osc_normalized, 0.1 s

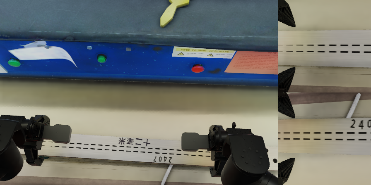R 317 -250 16, 0 0 -100, 100 -2 0, 95. L 331 310 15, 0 0 -100, -100 3 0, 95. Camera 167 -14 950, 37 1 -93, 3 -100 0

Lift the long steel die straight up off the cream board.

[-0.005, -0.001, -0.003, 0.000, 0.000, 0.000, -0.17, -0.002, -0.004, 0.002, 0.000, 0.000, 0.000, -0.16]
